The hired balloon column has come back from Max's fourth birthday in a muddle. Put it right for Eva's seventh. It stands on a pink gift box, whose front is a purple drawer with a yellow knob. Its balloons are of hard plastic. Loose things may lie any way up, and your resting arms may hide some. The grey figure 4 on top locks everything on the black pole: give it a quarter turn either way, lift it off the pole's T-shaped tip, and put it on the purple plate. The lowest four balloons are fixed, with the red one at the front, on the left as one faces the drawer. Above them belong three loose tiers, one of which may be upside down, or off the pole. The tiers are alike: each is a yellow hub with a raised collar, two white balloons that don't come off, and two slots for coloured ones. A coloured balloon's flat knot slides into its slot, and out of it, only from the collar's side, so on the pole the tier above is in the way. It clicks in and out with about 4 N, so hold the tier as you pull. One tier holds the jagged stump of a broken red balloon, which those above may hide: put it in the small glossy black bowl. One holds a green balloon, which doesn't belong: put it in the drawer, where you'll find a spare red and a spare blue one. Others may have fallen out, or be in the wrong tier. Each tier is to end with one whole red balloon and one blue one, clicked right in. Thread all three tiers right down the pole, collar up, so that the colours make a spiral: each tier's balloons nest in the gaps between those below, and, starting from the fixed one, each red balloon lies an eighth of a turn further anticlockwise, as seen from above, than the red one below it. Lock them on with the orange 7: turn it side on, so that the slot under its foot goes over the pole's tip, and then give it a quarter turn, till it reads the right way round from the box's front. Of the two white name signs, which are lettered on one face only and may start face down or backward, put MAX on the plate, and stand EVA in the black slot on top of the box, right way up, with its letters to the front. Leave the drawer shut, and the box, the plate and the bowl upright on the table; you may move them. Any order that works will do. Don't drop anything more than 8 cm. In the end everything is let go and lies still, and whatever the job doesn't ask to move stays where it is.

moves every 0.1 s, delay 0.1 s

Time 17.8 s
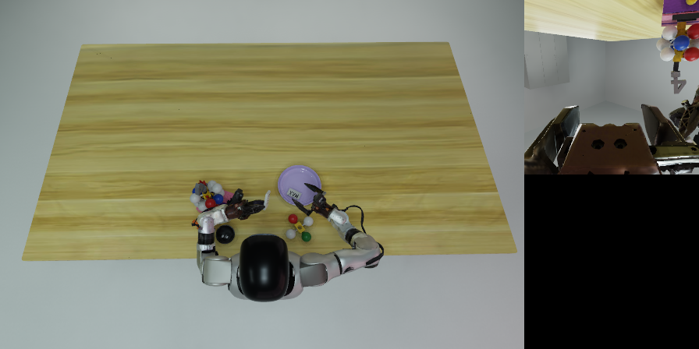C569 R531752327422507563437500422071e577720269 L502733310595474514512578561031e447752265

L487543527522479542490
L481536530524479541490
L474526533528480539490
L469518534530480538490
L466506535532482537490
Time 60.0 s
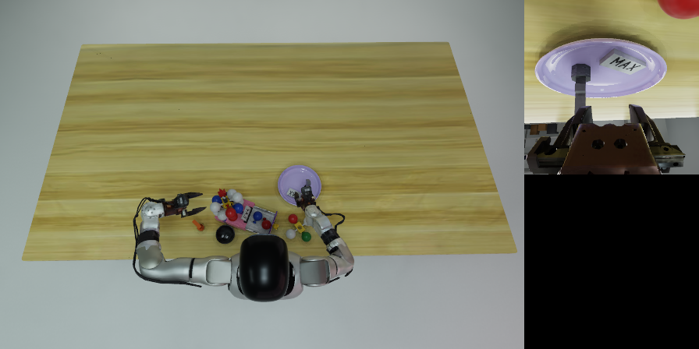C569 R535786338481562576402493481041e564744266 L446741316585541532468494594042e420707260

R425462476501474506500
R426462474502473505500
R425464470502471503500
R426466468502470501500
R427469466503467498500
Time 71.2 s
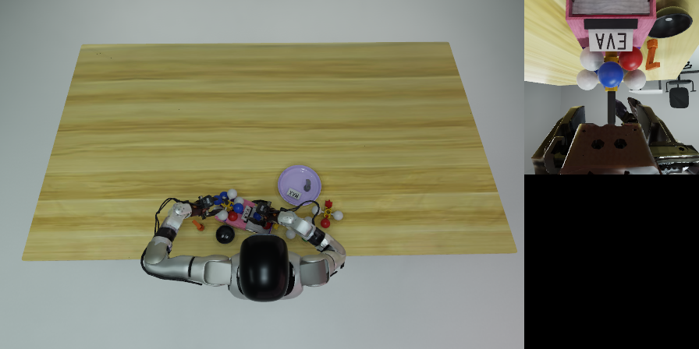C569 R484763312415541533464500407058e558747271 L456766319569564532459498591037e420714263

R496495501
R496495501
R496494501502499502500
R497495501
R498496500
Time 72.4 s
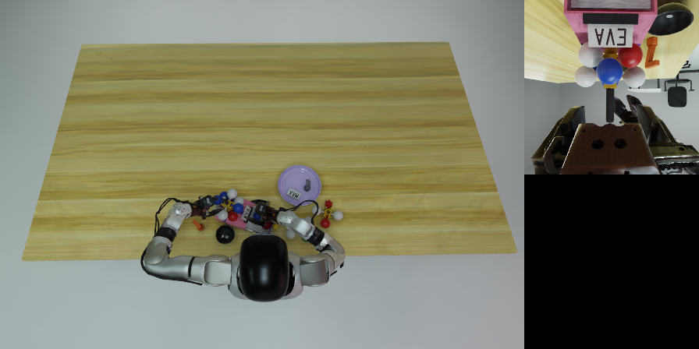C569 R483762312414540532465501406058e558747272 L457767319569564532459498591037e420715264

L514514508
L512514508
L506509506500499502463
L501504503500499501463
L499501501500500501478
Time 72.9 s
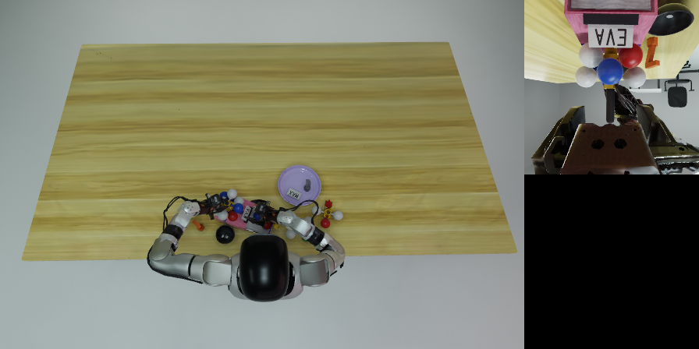C569 R483762312414540532465501406058e558747272 L462771321570564532459499591022e422720266

L499501500500500501479
L499501500500500501479
L499501500500500501479
R495502501 L499493500
R490505503 L499485500
R485509505 L501479500
R483511506 L501475501
R489509504 L502481502
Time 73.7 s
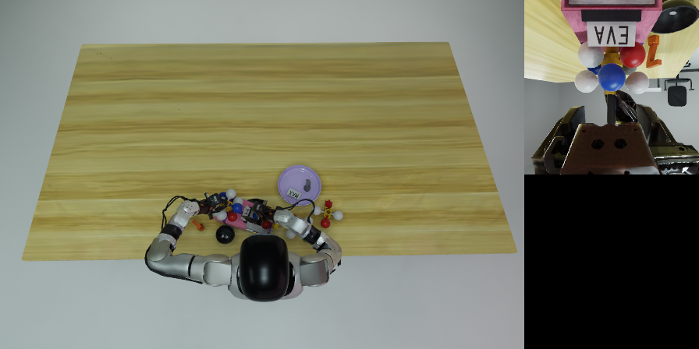C569 R478764314414539532465501406058e555748273 L461767321568566532459498591022e421717266

R496506501 L502487502
R500503500 L502492502
L502492502
L502493502
L502493502
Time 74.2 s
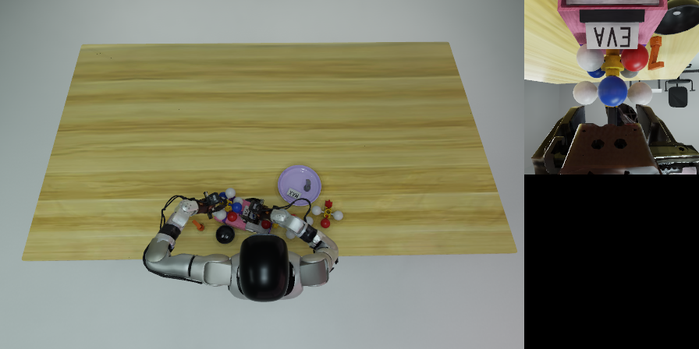C569 R477765315414540532465501406058e553748274 L461766321568566532458499591022e421715266

L502495502
L502496502
L502497502
L502497502
L501498502
L501498502
L501498501
L501498501
L502499501
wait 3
R495503501500500501500
R489506502
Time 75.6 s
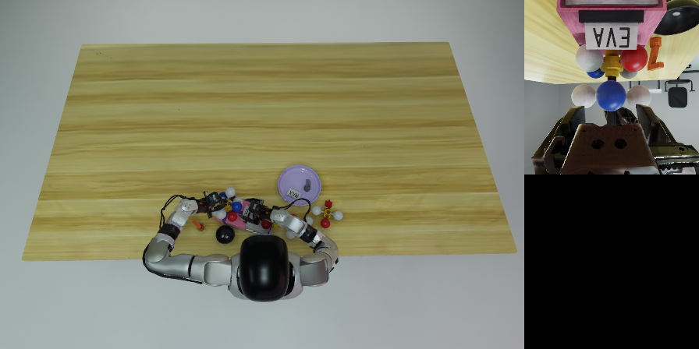C569 R477765315414540532465501406058e552749275 L462765321568565532459498591022e421715265

R486508504
R485509504500500501500
R487509504
R488508505
R492505503500500500460
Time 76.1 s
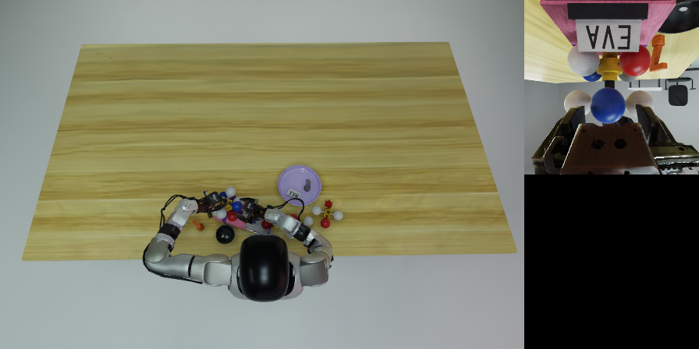C569 R471768317413538532465501406058e548750276 L462765322568565533459498591022e421715266

R496503501499500500460
R499501500499500500460
R499501498499499500461
R499501498499499500461
R499501498499499500461
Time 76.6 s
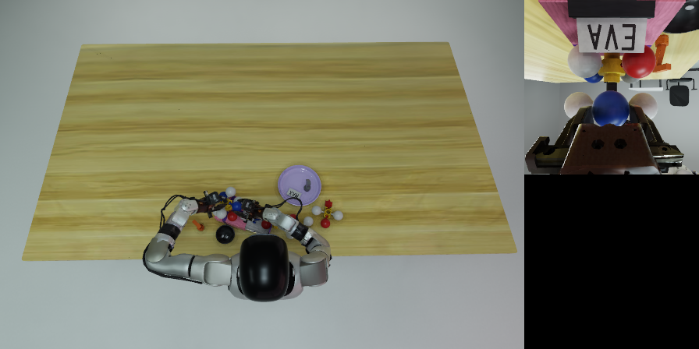C569 R470769317414538533465501406040e546750277 L462765322568565533459498591022e421715266

R499501499
hold
hold
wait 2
R500496499
R500492499
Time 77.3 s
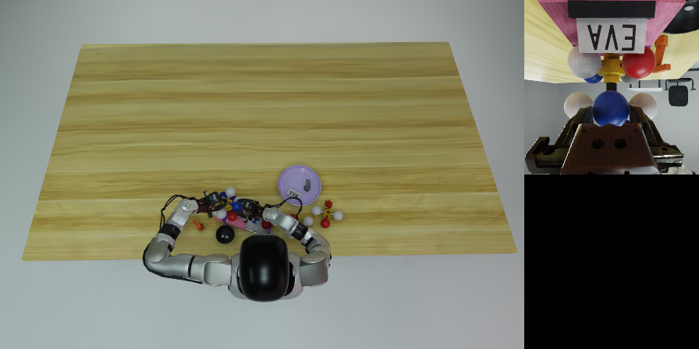C569 R470769317414538532465501406040e546750277 L462765322568565533458498591022e421715266

R500488499
R500484499
R501480499
R502477498502500503490 L498501500
R509483498501501502490 L498502499
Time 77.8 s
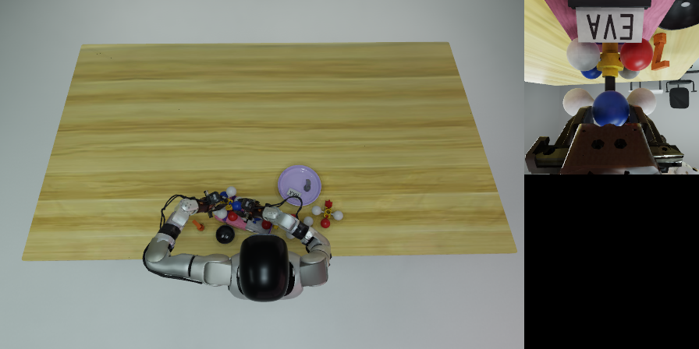C569 R470765317414540532465500406040e547749277 L462764322569565533459497591022e421715266

R516490500500502500490 L498502499
R526504512496510498490 L498502499
R530515520492515496490 L498501499
R537532533486524494490 L498501499
R542544543483530491490 L498502499
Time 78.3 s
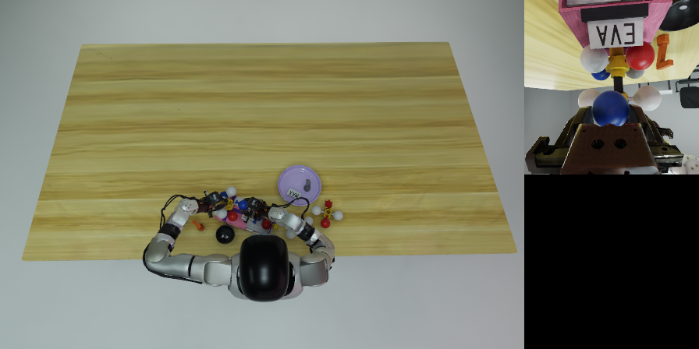C569 R478767319419545538455494411040e549749276 L462764322569564533459498591022e421715266

R545555548481534490490 L498501499
R543557548481533490490 L498501500
R537553540484528491490 L498501500
R531546533488522493490 L498501500
R521537520494513496490
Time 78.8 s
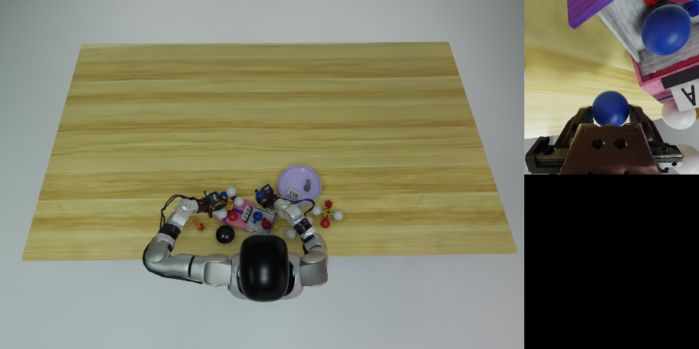C569 R494789336447567552421481442040e544750277 L462764322569564533459498591022e421715266

R513531512498507497490
R507522507501503498490
R504516506
R503507505503500499514
R503502505503500499514
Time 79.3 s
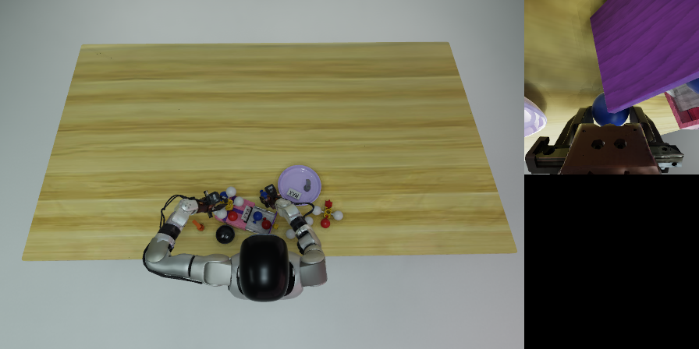C569 R498801338453571553415480451040e539750279 L462764322569565532459498591022e421715266

R502499504502500499512
R502498503
R501497503
R502497503
R502498503
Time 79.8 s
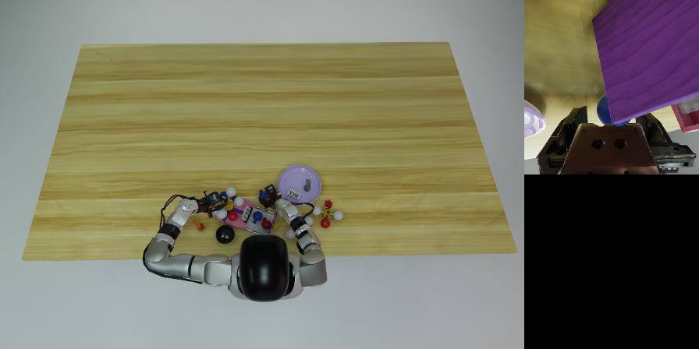C569 R498802339453570553415480451052e539750279 L462764322569565532459498591022e421715266

R501498502
R501499502
hold
hold
hold
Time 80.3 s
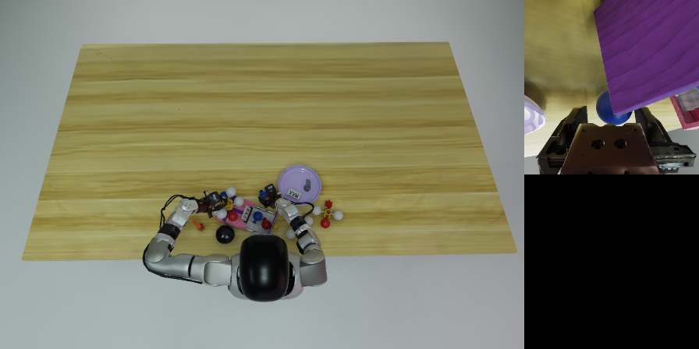C569 R498801339453570554415481450052e540750279 L462764322569565532459498591022e421715266

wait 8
R504495496
R508490493
R509484488
R508480486
R505479482498495498505
R502478479495491495505
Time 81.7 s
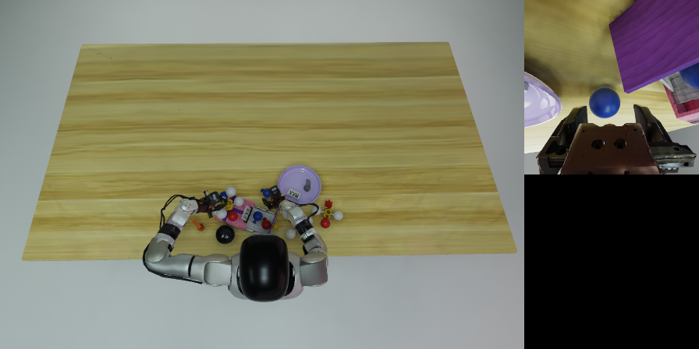C569 R503796335454571554415484449054e546750277 L462764322569565532459498591022e421715266

R499478468490481488500
R498478458486472482500
R498486448482465476500
R498495441479463473500
R501508443480465473500
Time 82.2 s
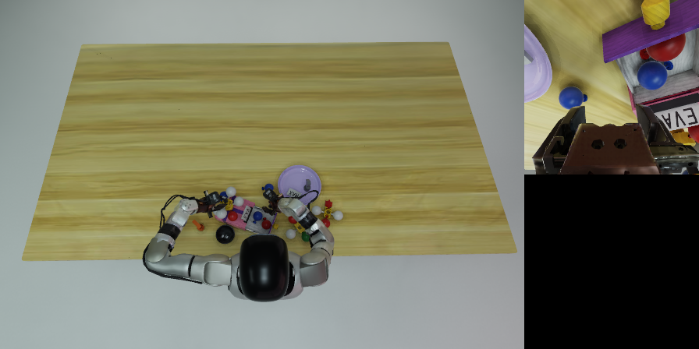C569 R502786323459587527435493424057e549744283 L462764322569565532459498591022e421715266

R504515448481468474500
R504520460485477480500
R504520471489484486500
R503514483493492493500e493492507
R501506493497497497500e498494505
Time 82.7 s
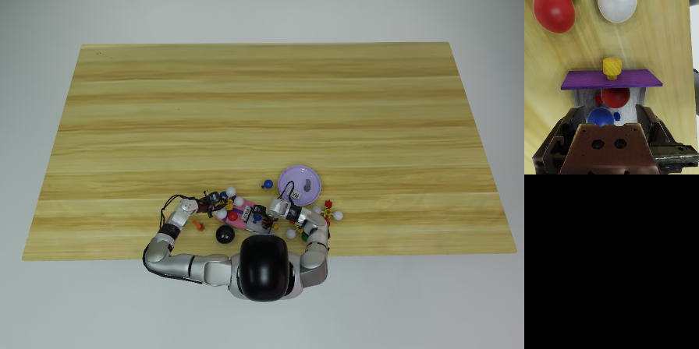C569 R502791306483598495467489406057e542737293 L462764322569565532459498591022e421715266

R499502495
R500501497
R499500498
hold
hold
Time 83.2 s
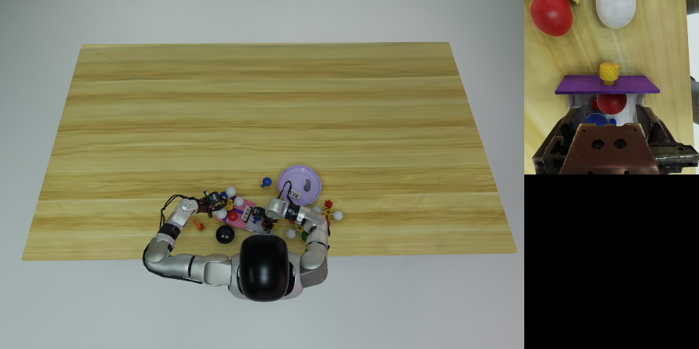C569 R502792305485599493469488406057e541735294 L462764322569565532459498591022e421715266

hold
hold
hold
hold
hold
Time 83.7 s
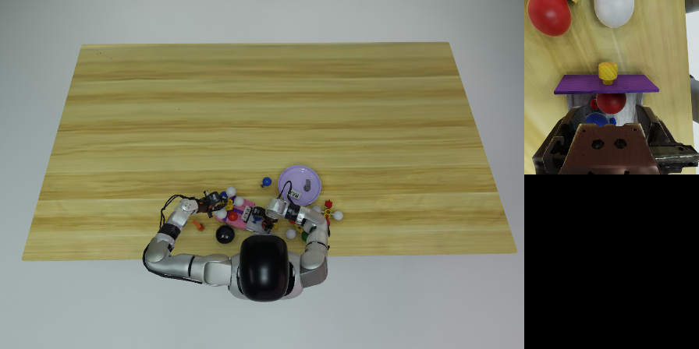C569 R502792305485599492468488406057e542735294 L462764322569565532459498591022e421715266

hold
hold
hold
hold
hold
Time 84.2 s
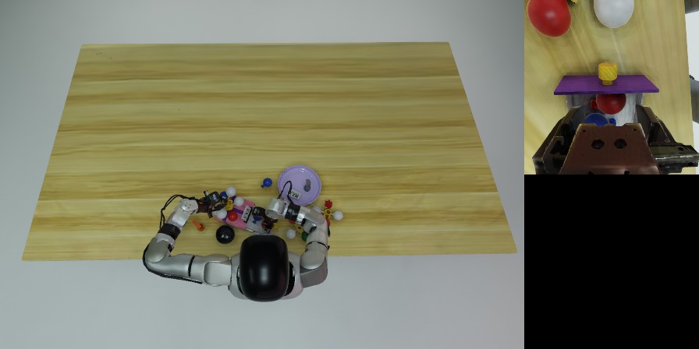C569 R502792305485599492468487406057e542735294 L462764322569565532459498591022e421715266

hold
hold
hold
hold
hold
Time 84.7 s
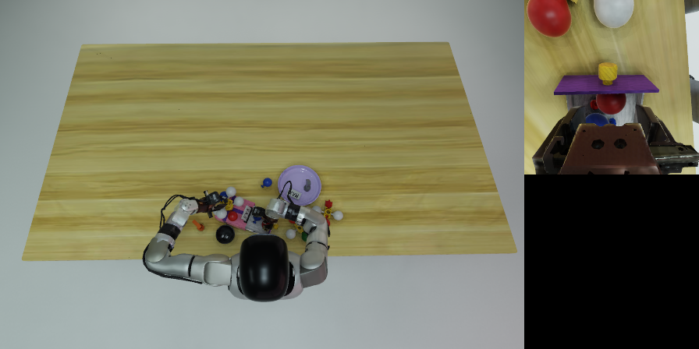C569 R502792305485599492468487406057e541736294 L462764322569565532459498591022e421715266

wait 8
R499498501500500500492
R499497501501500500492
R498494501503500500495
R497490501505500500500
R495487500508501500500
R494485500512501499500e498500501
